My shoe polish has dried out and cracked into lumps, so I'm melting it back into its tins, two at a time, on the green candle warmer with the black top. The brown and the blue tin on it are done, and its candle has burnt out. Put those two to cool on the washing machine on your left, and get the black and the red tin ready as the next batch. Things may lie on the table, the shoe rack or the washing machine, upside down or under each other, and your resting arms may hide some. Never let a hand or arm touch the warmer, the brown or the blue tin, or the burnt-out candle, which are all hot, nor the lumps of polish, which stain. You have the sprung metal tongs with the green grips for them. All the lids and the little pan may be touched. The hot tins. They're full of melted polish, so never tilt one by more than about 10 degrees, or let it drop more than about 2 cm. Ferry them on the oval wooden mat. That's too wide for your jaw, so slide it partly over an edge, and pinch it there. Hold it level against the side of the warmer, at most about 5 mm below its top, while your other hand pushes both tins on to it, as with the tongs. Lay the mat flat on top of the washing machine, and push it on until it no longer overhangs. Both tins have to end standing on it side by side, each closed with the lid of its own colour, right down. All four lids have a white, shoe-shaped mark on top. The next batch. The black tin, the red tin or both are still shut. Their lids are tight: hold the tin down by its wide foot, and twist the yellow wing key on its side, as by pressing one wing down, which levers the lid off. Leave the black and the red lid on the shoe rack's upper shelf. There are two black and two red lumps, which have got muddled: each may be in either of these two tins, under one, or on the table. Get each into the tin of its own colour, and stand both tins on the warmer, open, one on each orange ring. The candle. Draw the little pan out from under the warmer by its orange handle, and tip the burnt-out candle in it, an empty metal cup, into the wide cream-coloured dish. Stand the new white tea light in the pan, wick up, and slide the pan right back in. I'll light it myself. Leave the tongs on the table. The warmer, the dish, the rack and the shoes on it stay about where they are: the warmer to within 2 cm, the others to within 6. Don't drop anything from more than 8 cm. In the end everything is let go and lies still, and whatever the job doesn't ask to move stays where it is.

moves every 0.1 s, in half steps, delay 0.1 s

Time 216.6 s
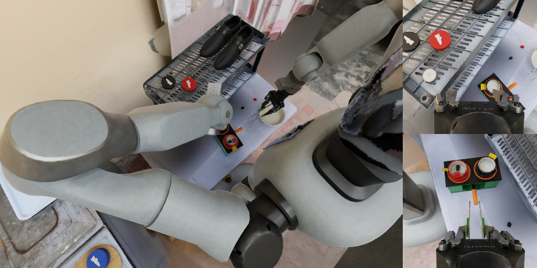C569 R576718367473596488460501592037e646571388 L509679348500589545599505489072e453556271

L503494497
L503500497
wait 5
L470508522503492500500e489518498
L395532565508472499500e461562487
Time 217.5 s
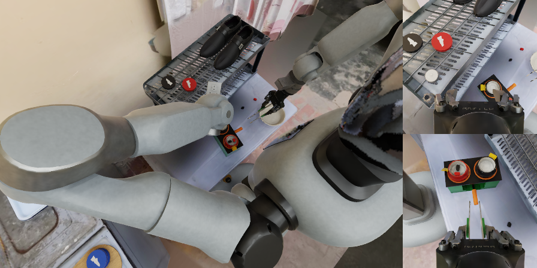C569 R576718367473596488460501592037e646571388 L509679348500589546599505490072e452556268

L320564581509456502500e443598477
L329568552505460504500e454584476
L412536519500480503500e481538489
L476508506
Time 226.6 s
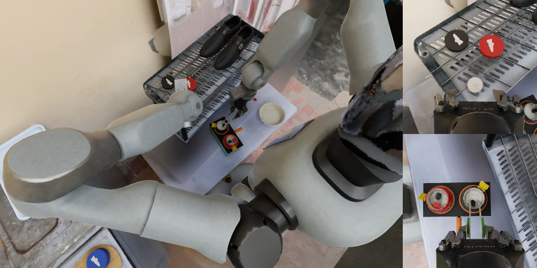C569 R541726366489599493450500587034e587571393 L481689360487587548599507514072e444570265

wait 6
R501492498
R503484500
R503464505
R506452508
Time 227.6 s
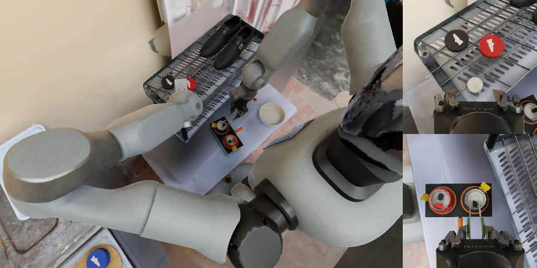C569 R541723365488599492449501586034e588569392 L481689360487587548599507514072e444570265

R506460508
R508472507
R506486505
R503494505
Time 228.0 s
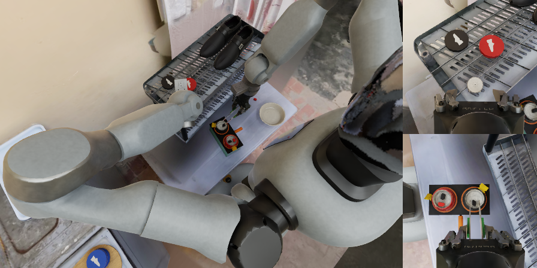C569 R542717366488599493449500586034e591564391 L481689360487587548599507514072e444570265

R503500503
R503500503
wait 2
R503502487497502500500e496500499
R510508453496506502500e478500494
R524512415496510505500e458502490
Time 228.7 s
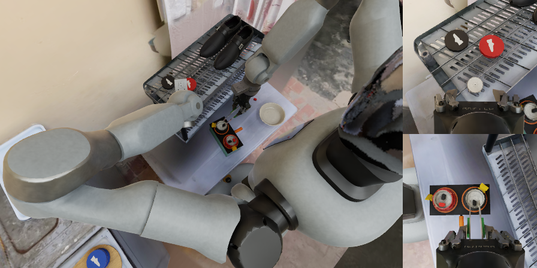C569 R542718363487599493452500588034e589564390 L481689360487587548599507514072e444570265

R548514391496514502500e445506487
R568512398498518496500e442508484
R571506422501516493500e449508485
R556502451501510493500e467506489
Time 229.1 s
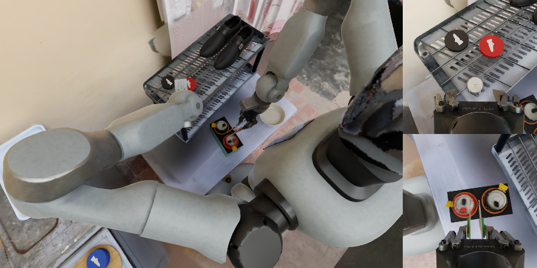C569 R552720345486599495464500593034e581564388 L481689360487587548599507514072e444570265

R527502478e486502495
R507502492
hold
hold
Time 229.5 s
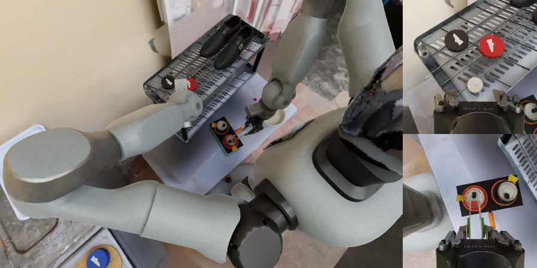C569 R556720343487599495466501594034e578566387 L481689360487587548599507514072e444570265

hold
R491508495
R480514493
R474520493e517544526
R477520496e529552534
R481516494
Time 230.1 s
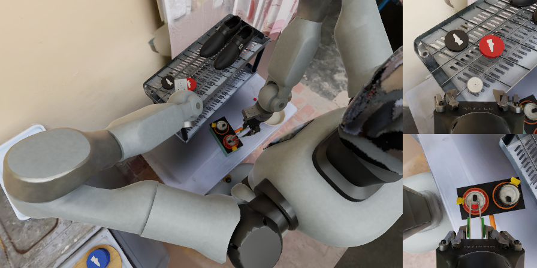C569 R553723341488599495465501594034e578571390 L481689360487587548599507514072e444570265

R486514498
R493516502e518532516
R493516502e523536520
R494510500
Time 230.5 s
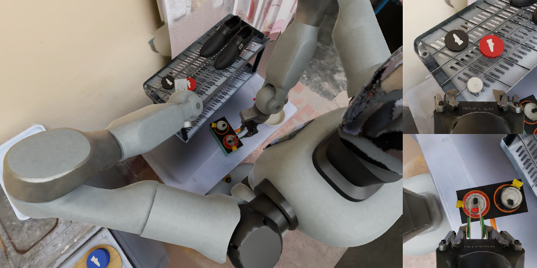C569 R551726341488599495465501594034e580577393 L481689360487587548599507514072e444570265

R493510502
R495512503
R495512503e515524510
R496508502502500501483e516520509
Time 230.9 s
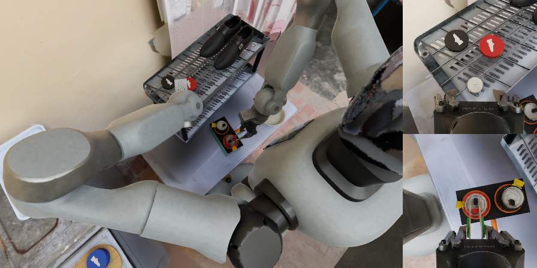C569 R551728341488599495465501594034e582580394 L481689360487587548599507514072e444570265

R496504502499502502483
R496500502499500502488
R496500505500500500491
R497500503500500500491
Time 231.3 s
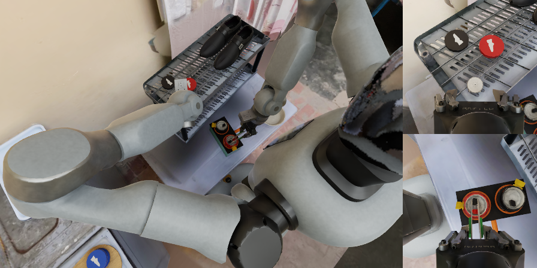C569 R551729340487599494466501594027e584582395 L481689360487587548599507514072e444570265

R497500503502500501491
R497500503
hold
hold
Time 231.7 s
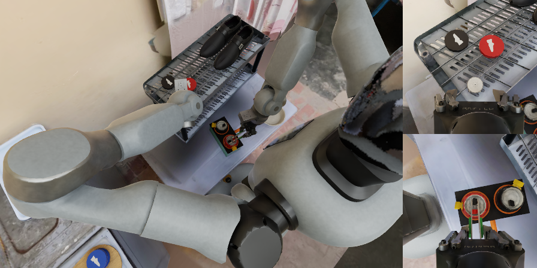C569 R550729341487599495466501594027e584582395 L481689360487587548599507514072e444570265

hold
R500490500
R500480500
R498456509500502500490
R492438515500504500490
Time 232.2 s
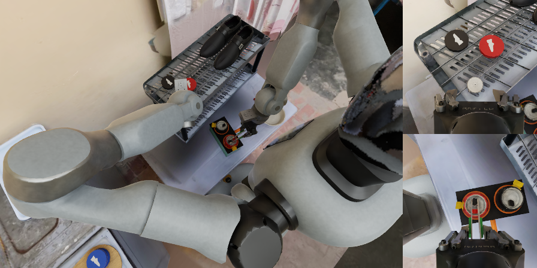C569 R551725341488599494466501594027e586578395 L481689360487587548599507514072e444570265

R481448539502514501490
R478468555502522501490
R478480561502522501490
R484488539502512501490
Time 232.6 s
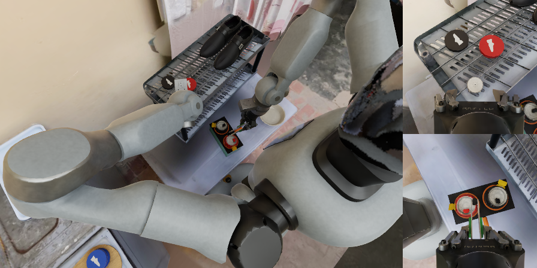C569 R548717349487599496477501597027e592571394 L481689360487587548599507514072e444570265

R488500532500510500490e500488494
R489508530500510500490e495494496
R487508536503510500490
R492506527501510498490
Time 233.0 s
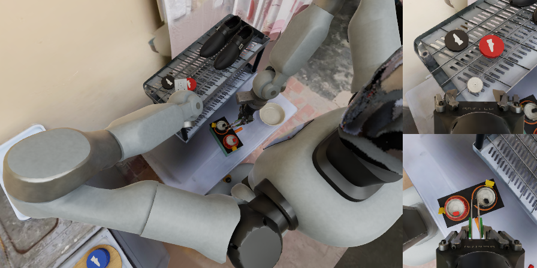C569 R546718353487599496483501599027e594569394 L481689360487587548599507514072e444570265

R494506522500508500490
R494504519500506500490
R493504517500506500490
R493506517500506500490
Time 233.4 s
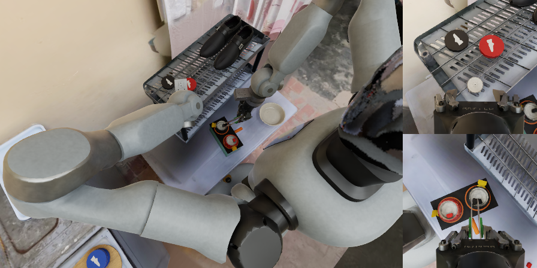C569 R545719357487599497488501599027e594569394 L481689360487587548599507514072e444570265

R494506516500506500490
R497504513
R498502506
R499500504
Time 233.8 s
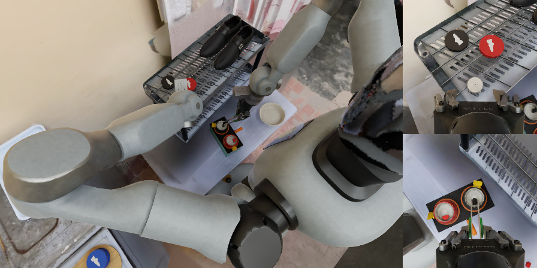C569 R544720359487599498490501600027e594570394 L481689360487587548599507514072e444570265

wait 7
R492504501
R483508498
R476516495
R476518495
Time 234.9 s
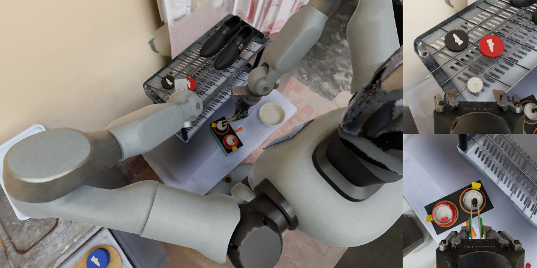C569 R542721360487599498491501600027e593572394 L481689360487587548599507514072e444570265

R483514495
R487514497
R493516496
R494512498
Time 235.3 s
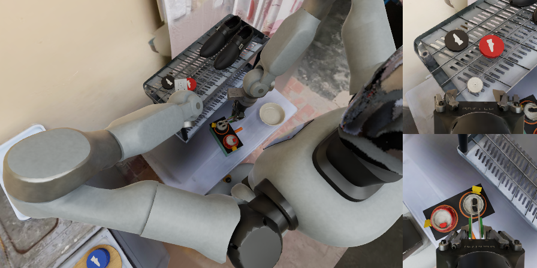C569 R539724360487599498491501600028e589574395 L481689360487587548599507514072e444570265

R495512496
R495514496
R495514496
R496514499
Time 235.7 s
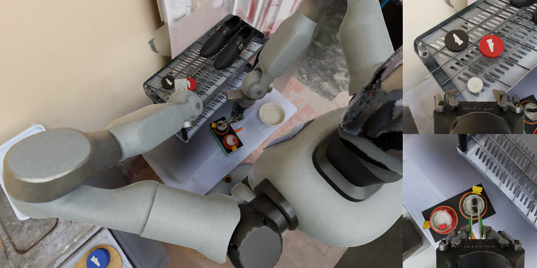C569 R539726359487599498491501600027e588576395 L481689360487587548599507514072e444570265

R496514499
R497510497
R500506497502500501514
R500502497502500501506
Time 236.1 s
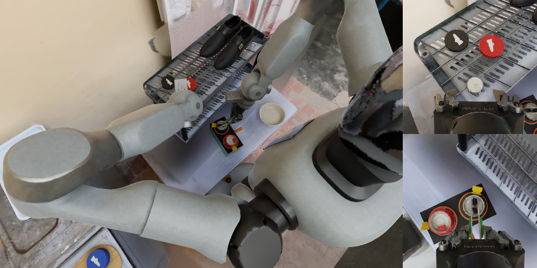C569 R538728360486599499491500600029e587578395 L481689360487587548599507514072e444570265

R501502493
R502502494
R501502496
R501502496
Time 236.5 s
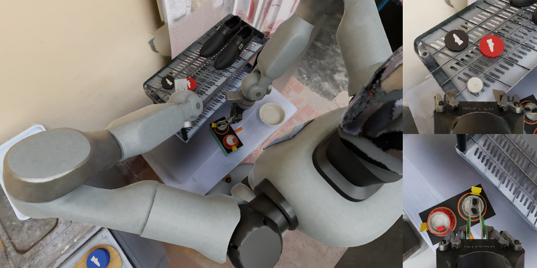C569 R538728359486599498491500600034e587578395 L481689360487587548599507514072e444570265

R501502496
R501502496
R501502496
R501500496
R500500497
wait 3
R501492498
R503484500
R504466501
R507452501
R504458501
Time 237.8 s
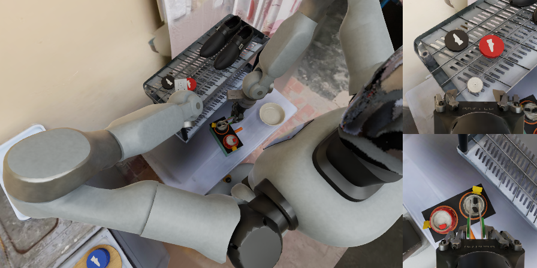C569 R540723359487599498491500600034e589574395 L481689360487587548599507514072e444570265

R503470500
R501484498
R500492500
hold
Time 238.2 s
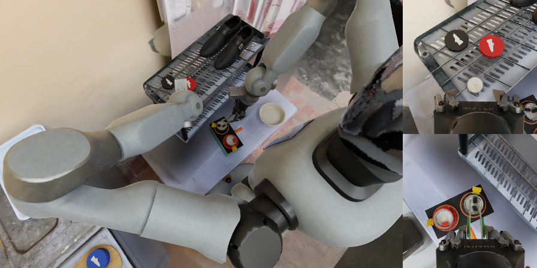C569 R540719359486599498491500600034e593570394 L481689360487587548599507514072e444570265

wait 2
R517484517500504497500e524484500
R550460544500512494500e565456493
R557454550500516494500e575450491
R532474528500510497500e543474493
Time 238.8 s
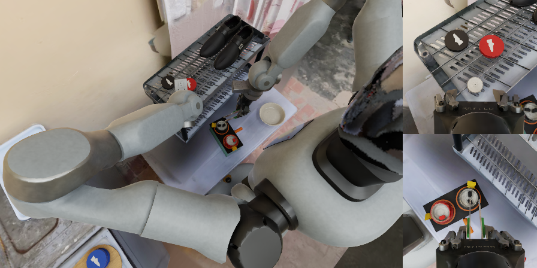C569 R547713366489599499497501600034e599566393 L481689360487587548599507514072e444570265

R509494505
hold
hold
hold
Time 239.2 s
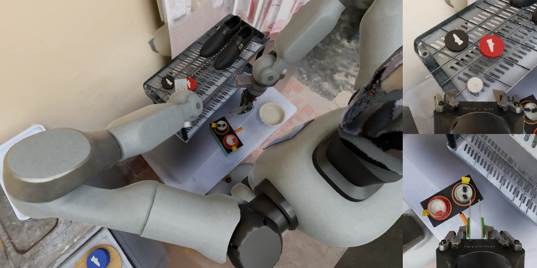C569 R548712366489599499498501600034e604565393 L481689360487587548599507514072e444570265

hold
R511514521500506497500e505506504
R543548572497520492500e522526514
R597590635495536488500e544550523
R662618676499548480500e561564524
R713618673498548475500e564568521
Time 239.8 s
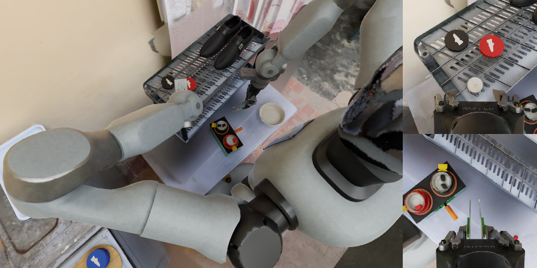C569 R566727387497600496520504598034e610571396 L481689360487587548599507514072e444570265

R717598637500538476500e556558515
R660560590503524481500e539538507
R571524538502510491500e516518503
R512504513
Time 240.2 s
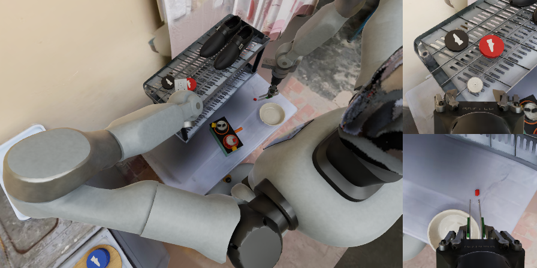C569 R597741406509600496538501593034e618579398 L481689360487587548599507514072e444570265

hold
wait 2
R489508506
R479514508
R476520509
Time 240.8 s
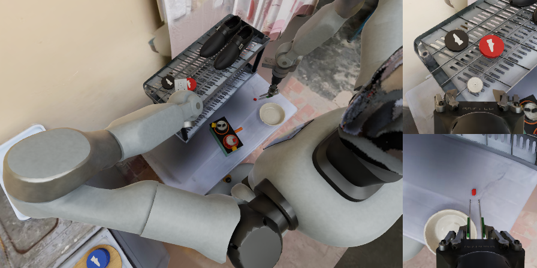C569 R595742407509600496538500593034e616581399 L481689360487587548599507514072e444570265

R479520508e461514505
R486516507e462510504
R495514506
R500516503
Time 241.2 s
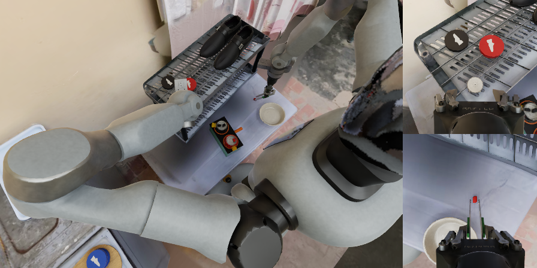C569 R592745408509600496538500593034e611584399 L481689360487587548599507514072e444570265

R497516500
R494510500
R496510502e480506501
R496512502e479508500
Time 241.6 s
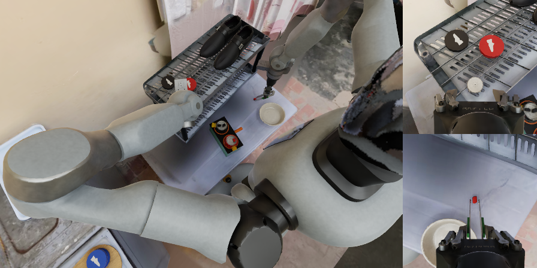C569 R592748408508600496538501593034e610586400 L481689360487587548599507514072e444570265

R500514503
R502508501500500500483
R499502502499500502483
R496500502499500502488
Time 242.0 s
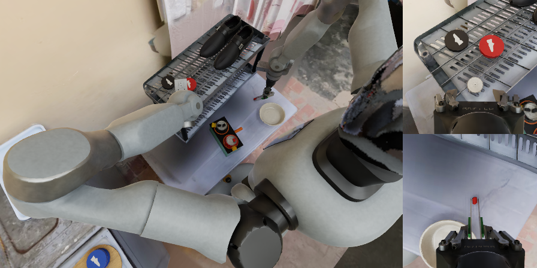C569 R592749408509600495538501593027e608587400 L481689360487587548599507514072e444570265

R499500504500500500491
R500502500500500500491
R500502500500500500491
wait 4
R500488500
R500474500
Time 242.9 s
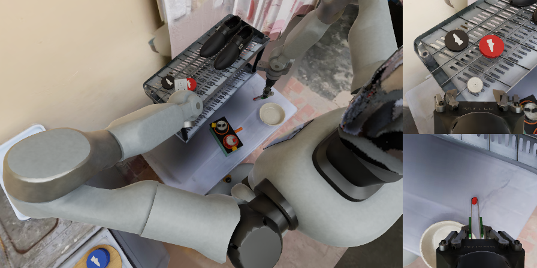C569 R592749408508600495538501593027e608585400 L481689360487587548599507514072e444570265

R495446485
R491428468500498500490
R484442446500494500490
R483462432500494500490
